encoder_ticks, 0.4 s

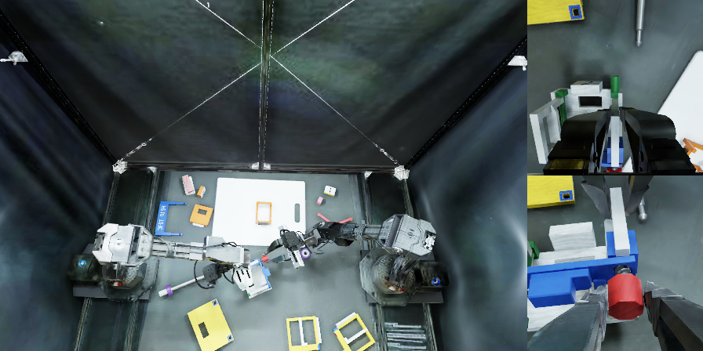R joints -26 10 45 -64 -50 35, 41 -27 108, -36 86 -37, 93 37 -3, 20. L joints 1 14 8 0 69 156, 5 60 100, 0 2 -100, 92 40 1, 9. Camera -177 10 1254, 42 -2 -91, 2 -100 3
1750,2160,2563,1317,1483,2441,20,2057,2211,2135,2046,2828,3826,9

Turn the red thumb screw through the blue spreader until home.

1734,2161,2585,1360,1393,2399,17,2043,2165,2147,2060,2822,3813,0
